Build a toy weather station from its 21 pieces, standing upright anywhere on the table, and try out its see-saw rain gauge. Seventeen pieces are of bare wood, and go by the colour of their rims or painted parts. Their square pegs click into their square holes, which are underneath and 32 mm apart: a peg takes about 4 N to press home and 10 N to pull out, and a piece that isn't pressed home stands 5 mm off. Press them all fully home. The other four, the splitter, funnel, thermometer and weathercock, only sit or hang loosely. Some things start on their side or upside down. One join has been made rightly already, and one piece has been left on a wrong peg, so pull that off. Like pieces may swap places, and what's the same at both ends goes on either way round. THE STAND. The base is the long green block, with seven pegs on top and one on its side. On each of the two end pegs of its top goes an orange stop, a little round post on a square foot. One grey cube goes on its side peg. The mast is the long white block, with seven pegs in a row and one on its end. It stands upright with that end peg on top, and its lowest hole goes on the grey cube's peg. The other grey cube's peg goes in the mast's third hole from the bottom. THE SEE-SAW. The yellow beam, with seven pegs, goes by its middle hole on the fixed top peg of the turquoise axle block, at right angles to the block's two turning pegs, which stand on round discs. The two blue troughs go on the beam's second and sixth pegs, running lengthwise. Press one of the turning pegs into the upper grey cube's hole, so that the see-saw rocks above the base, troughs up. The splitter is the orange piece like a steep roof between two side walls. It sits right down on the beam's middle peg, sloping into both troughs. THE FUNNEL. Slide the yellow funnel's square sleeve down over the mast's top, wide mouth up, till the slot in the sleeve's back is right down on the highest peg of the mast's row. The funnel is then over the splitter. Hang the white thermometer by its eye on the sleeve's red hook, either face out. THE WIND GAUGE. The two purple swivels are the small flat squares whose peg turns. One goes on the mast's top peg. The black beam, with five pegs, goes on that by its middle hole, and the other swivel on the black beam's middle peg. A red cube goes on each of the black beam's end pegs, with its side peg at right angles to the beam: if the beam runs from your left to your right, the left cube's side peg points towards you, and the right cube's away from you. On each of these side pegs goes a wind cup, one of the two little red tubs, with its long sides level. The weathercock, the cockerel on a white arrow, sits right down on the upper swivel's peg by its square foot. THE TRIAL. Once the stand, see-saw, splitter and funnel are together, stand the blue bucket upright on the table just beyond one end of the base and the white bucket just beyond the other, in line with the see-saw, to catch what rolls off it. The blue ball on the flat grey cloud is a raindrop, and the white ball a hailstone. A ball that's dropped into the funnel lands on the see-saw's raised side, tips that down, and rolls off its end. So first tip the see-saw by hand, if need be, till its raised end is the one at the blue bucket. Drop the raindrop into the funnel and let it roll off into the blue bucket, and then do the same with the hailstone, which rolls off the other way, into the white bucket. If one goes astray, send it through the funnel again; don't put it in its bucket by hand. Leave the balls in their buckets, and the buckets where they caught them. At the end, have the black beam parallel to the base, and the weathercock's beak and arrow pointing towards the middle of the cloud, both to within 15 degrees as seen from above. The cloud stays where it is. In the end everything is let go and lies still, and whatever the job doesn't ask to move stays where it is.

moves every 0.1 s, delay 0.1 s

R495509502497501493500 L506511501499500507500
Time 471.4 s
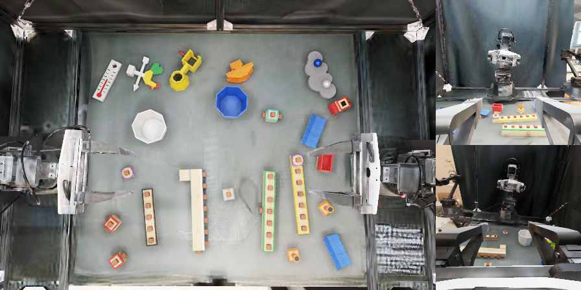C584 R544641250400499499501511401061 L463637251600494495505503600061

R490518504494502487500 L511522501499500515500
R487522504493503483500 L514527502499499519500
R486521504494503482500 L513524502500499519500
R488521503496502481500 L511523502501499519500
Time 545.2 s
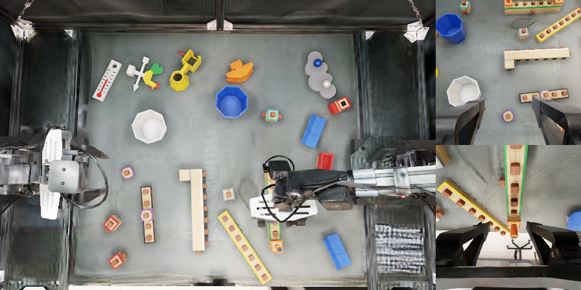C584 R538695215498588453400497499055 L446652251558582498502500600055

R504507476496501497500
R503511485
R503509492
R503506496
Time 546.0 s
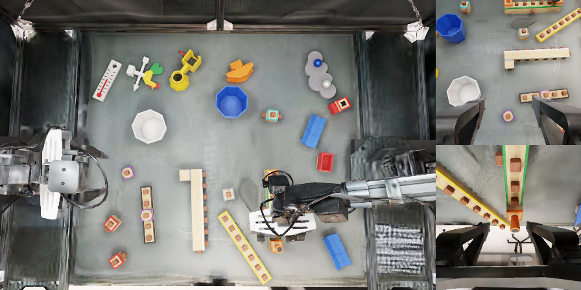C584 R538697207499586449400499500055 L446652251558582498502500600055

R504502499
R502501500
hold
hold
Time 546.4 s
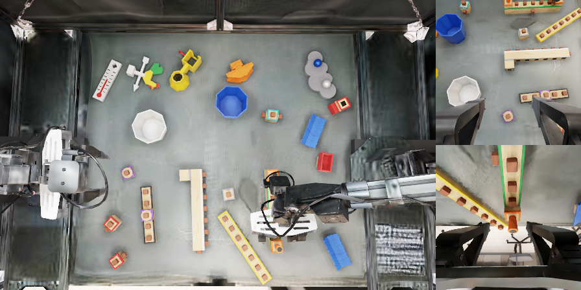C584 R539698207499586449400500500055 L446652251558582498502500600055

hold
R501492498499499503506
R500484496499498506506
R507475491499494510500
R513470487498491512500
R525474485499487511500
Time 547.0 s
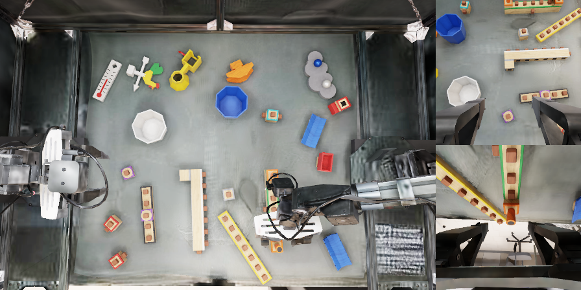C584 R541693205496586448400494497060 L446652251558582498502500600055

R533480485499485510500
R545493488500484506500
R553503491501484503500
R555515496502485498500
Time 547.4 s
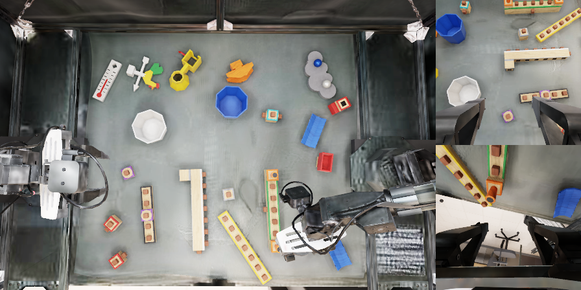C584 R554688200497585447403485481060 L446652251558582498502500600055

R556522500502486495500
R550526504503489493500
R544525505503491492500
R535522505503493492500
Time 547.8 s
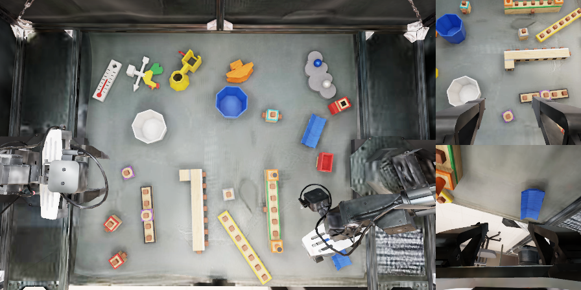C584 R570694200509586449406490468060 L446652251558582498502500600055

R530520505503495493500
R519517501502497495500
R511516497501498498500
R505510497
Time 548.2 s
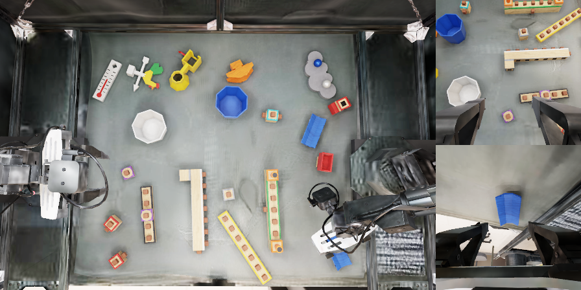C584 R581702201519586453407500462060 L446652251558582498502500600055

R502505499
R501502500
R501502500
R501502500
hold
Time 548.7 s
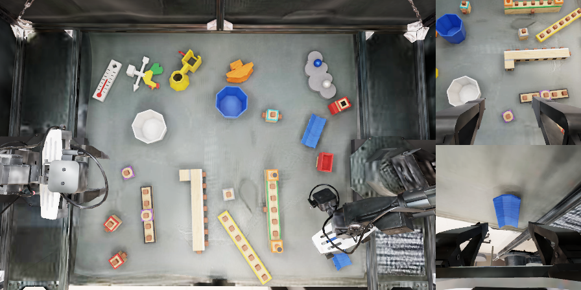C584 R582703200519586453408500462060 L446652251558582498502500600055

hold
hold
hold
R502508497
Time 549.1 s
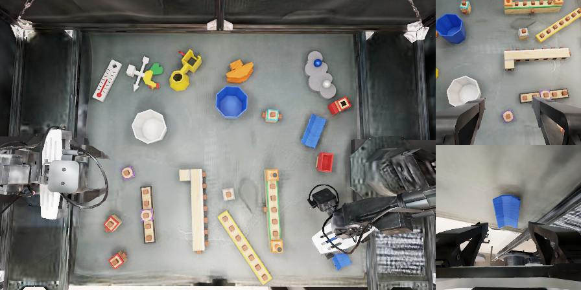C584 R582704200520586453408500461060 L446652251558582498502500600055

R503514493
R505521490
R506523488
R505520490
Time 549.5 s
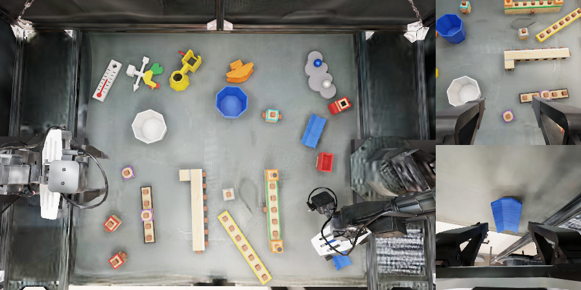C584 R583709198520586454408500460060 L446652251558582498502500600055

R503514493
R502508497
R501503499
R501501500500500500470
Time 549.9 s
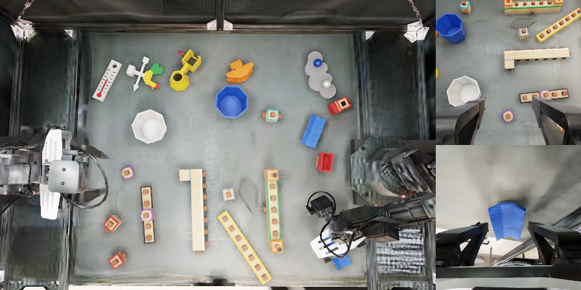C584 R584714195520586453408500461060 L446652251558582498502500600055

R500500500500500500470
R500500500500499500482
R501500500500499500488
R501500500500500500488
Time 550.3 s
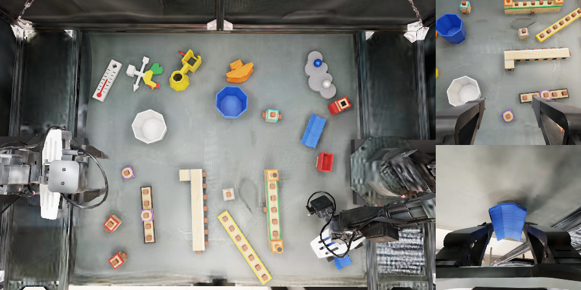C584 R584714195520586454408500461043 L446652251558582498502500600055

R500500500500500500488
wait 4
R496490498499500501490
R492480496498500503490
R487471493497500504490
R481466492497500505490
R470468489496499505490
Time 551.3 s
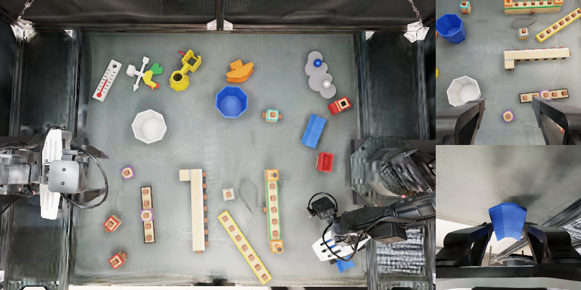C584 R583708194519586452409497459043 L446652251558582498502500600055

R461470488496499505490
R445468487496499506490
R434465487495498507490
R425466491496497507490
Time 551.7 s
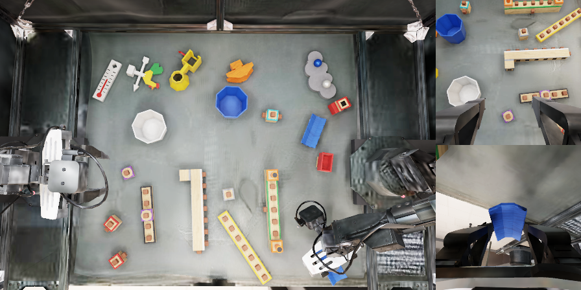C584 R571698190516585450411491456043 L446652251558582498502500600055

R422467496497496507490
R419473504499496506490
R418478511500496504490
R420488521502496502490
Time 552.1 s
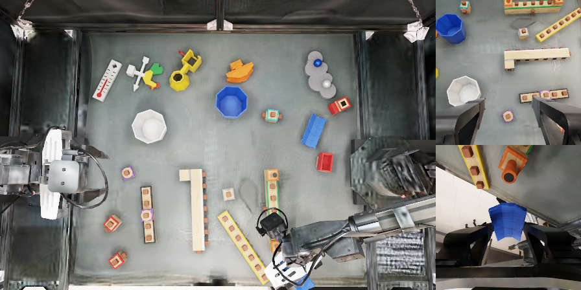C584 R546690188516584449414486451043 L446652251558582498502500600055

R422496529503496500490
R431504536503497499490
R440509541504497497490
R452514541504498497490
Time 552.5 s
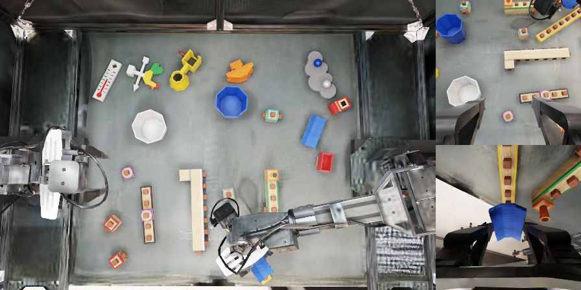C584 R523692197522586453417491445043 L446652251558582498502500600055

R463516538503499496490
R476517529
R485517522501500500490
R490511513
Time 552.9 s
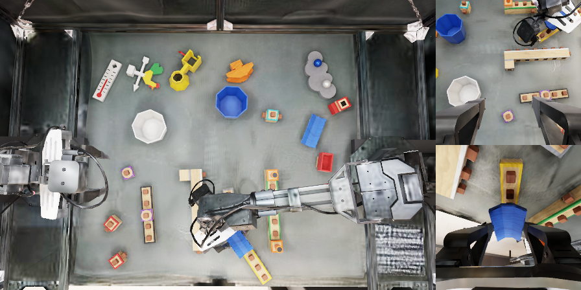C584 R513702208530585457418500442043 L446652251558582498502500600055

R492506509
R492499506500502503490
R493495505500502503490
R494493505
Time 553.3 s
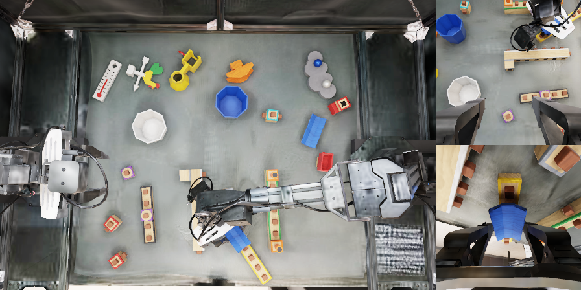C584 R513706210530586458419500442043 L446652251558582498502500600055

R495493506
R495493506
R495493505
R495493505
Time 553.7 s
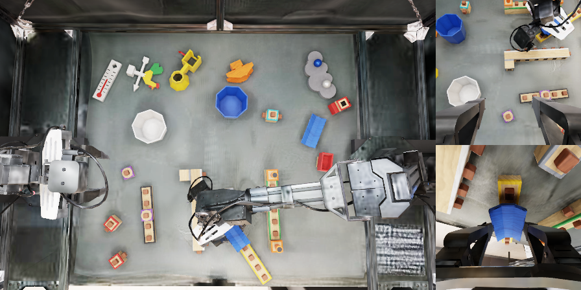C584 R512706210530586458418500442043 L446652251558582498502500600055

R496493502
R497493501
R498494500
R499496499
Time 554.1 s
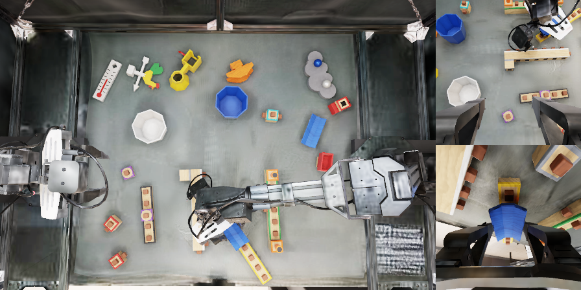C584 R512706211528586458418499443043 L446652251558582498502500600055

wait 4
R499501500
R499501502
R498502501
R498502502500501500490
R498503502
R498504502
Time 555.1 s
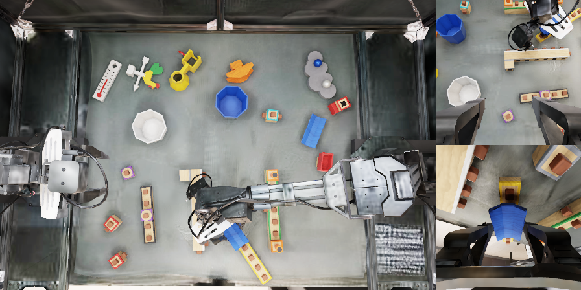C584 R511705211528586458418498443043 L446652251558582498502500600055

R498503501
R500503501
R500503501
R500503501
R500503501
R500503501
R500503500
R500503500
R501503500
hold
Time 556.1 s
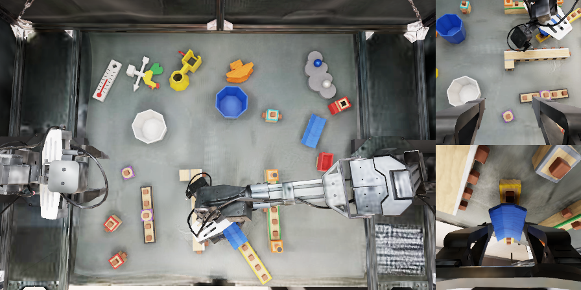C584 R511705212527586458417498444043 L446652251558582498502500600055

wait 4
R502501499
R503501498
R502502498
R502503498
R502503499
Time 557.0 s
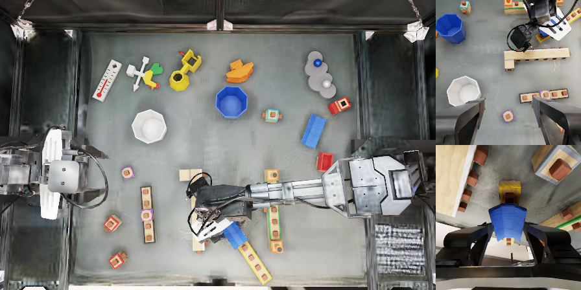C584 R511706212527586457417498444043 L446652251558582498502500600055

R502504498
R503505499
R503505499
R503505499
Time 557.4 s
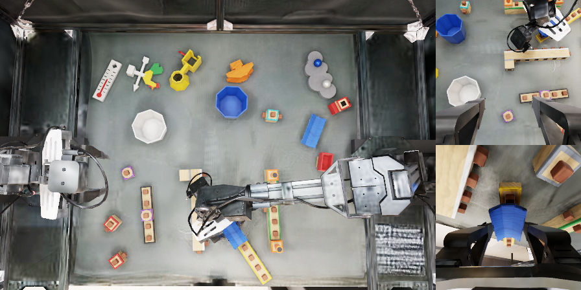C584 R511707212527586457417498444043 L446652251558582498502500600055

R503507500
R503506500
R502506500
R502506500
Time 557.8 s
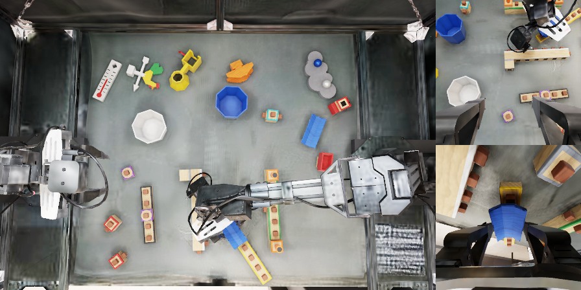C584 R511707212526586457417497444043 L446652251558582498502500600055

R503506499
R503507500
R503506499
R503506500
R503506500
R503506500
R503506500
R503506500
R503506500
R503506500
R499502501500502500490
R496497503499503501490
R496499503500498501490
R497502503501493501490
R501500501500498501490
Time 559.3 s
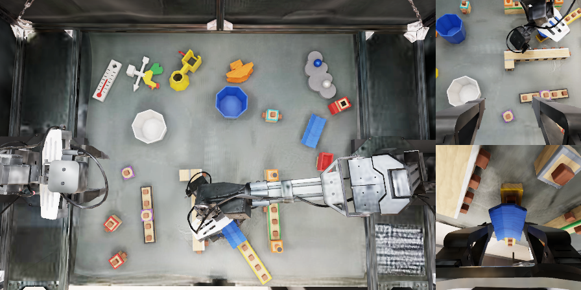C584 R510707212526586456417496444043 L446652251558582498502500600055

R504498500500505501490
R504498501501506500490
R503499500501502500490
R502501500501497500490
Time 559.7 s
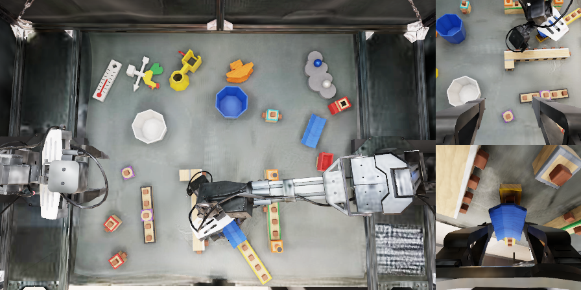C584 R510707212524586455416495445043 L446652251558582498502500600055

R504503501501497499490
R506505500501498498490
R505505501
R505504500
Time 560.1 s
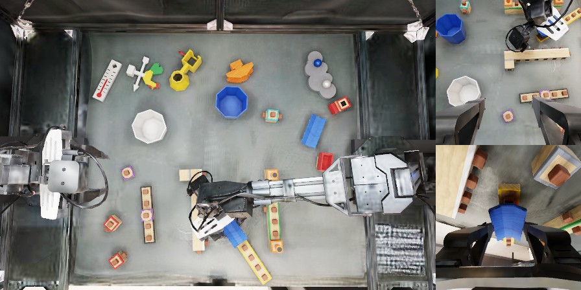C584 R511707212525586456417496444043 L446652251558582498502500600055

R504504500
R505504500
R505504500
R504504500
R504504500
R504504500
R503504501
R503503501
R504504500
R503503501
R503504501
R503504500
R503504500
R503504501
R499502499501497500490
R496500496501495501490
R495500496501495501490
R496499496501501501490
R497497496500508501490
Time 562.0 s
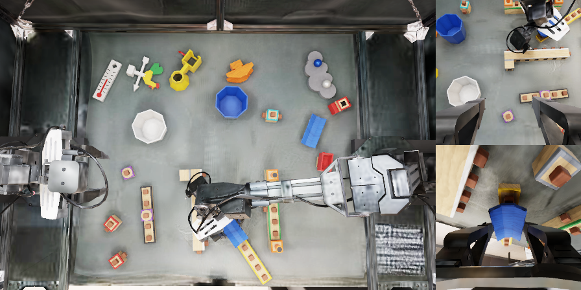C584 R511707213527586457419497441043 L446652251558582498502500600055

R495499496500505501490
R493500497500500501490
R493500497
R495502497
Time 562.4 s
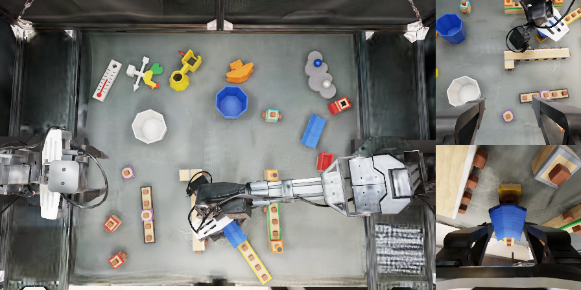C584 R510707212526586456417497444043 L446652251558582498502500600055

R499504497500499500490
R501504497
R500504497
R500504497
R500504497
R500504497
R500504497
R500504497
R500504497
R500504497
R500504497
R500504497
R500504497
R500504497
R500504497
R500501499
R501498500
R500491494
R498485489
R497486489
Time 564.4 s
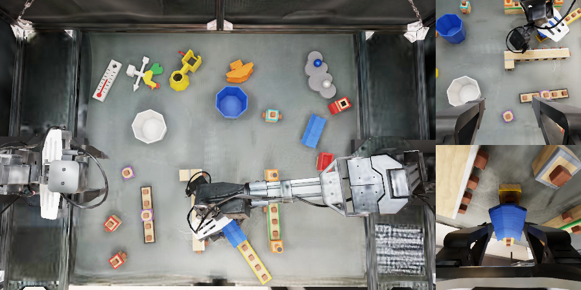C584 R511706212527586457418498443043 L446652251558582498502500600055

R496488490
R496493495
R497496498
R498498499
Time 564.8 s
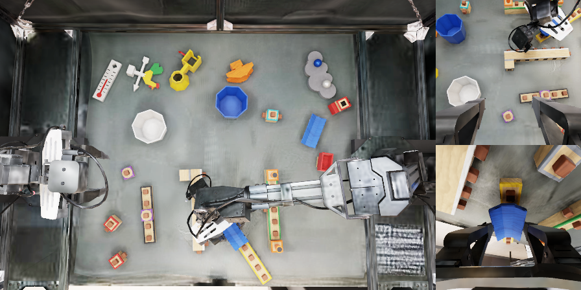C584 R511706211528586457418499443043 L446652251558582498502500600055

R500499500
R500498501
R499497500
R499497500
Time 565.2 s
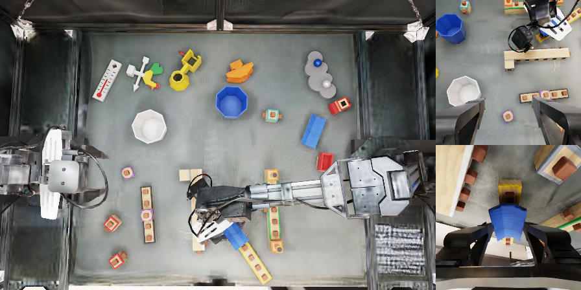C584 R511707211528586457418498443043 L446652251558582498502500600055

R499497501
R499498500
R499498500
R499498500
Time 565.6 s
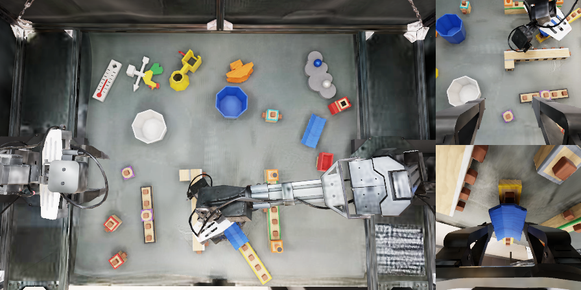C584 R512707211527586457418497443043 L446652251558582498502500600055

R499497500
R499498500
R499497500
R499497500
R499498500
R499498500
R499498500
R499498500
R499498500
R499498500
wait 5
R500499501
R501500501
R501501501
R501502500
R501503500
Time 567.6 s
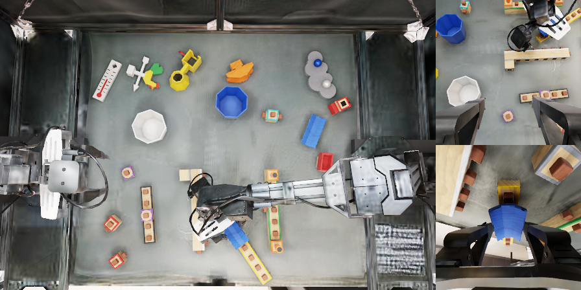C584 R512707211527586457418497443043 L446652251558582498502500600055

R501504500
R501505500
R502506499
R502504499
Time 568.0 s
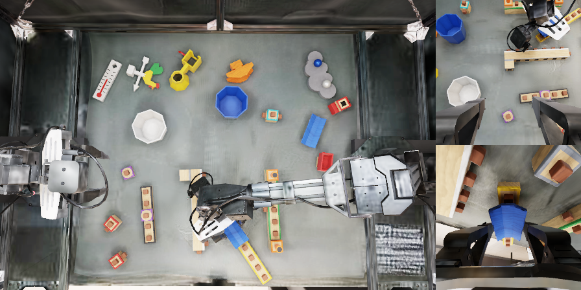C584 R512707212526586457418497443043 L446652251558582498502500600055

R502504500
R501503499
R501503499
R501503499
R501503499
R501503499
R501502499
R501503499
R500502500
R501502500
R501503500
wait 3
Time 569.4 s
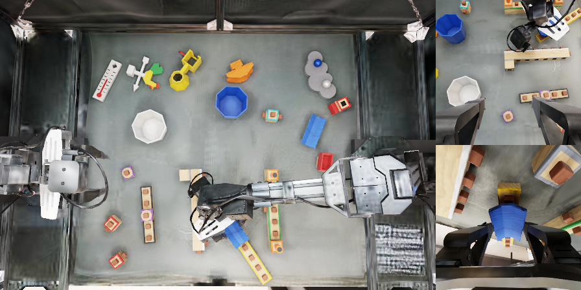C584 R512708212526586456418497443043 L446652251558582498502500600055

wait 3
R501507505503499500490
R502514509505498500490
R503519513507497500490
R503522517508497500490
R503521516507497499490
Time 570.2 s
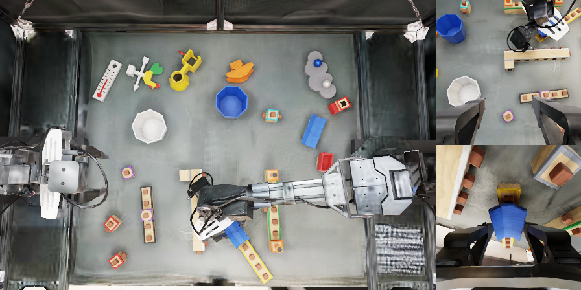C584 R512708212526587458418497442043 L446652251558582498502500600055

R504521515507498499490
R503520515506498499490
R503520515506498499490
R504520514506499498490
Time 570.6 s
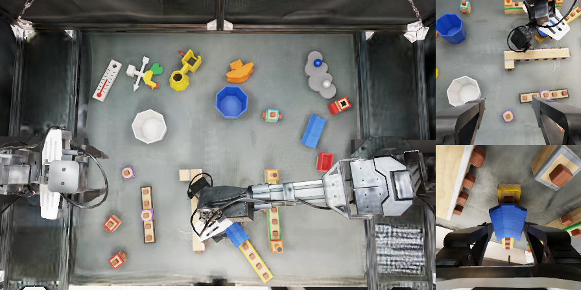C584 R512708212526588459419497442043 L446652251558582498502500600055

R501510506501501498490
R500502496496503498490
R500502497496502498490
R501500497
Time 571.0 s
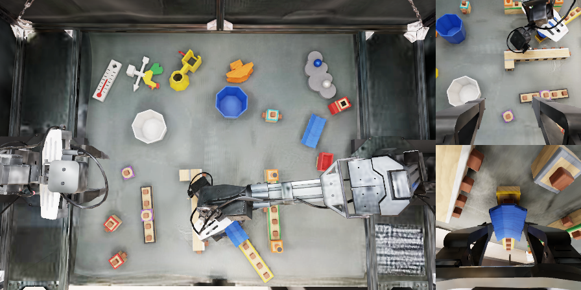C584 R512709212527587458418497443043 L446652251558582498502500600055

hold
hold
hold
R500500499500501500519
R500500499500501500519
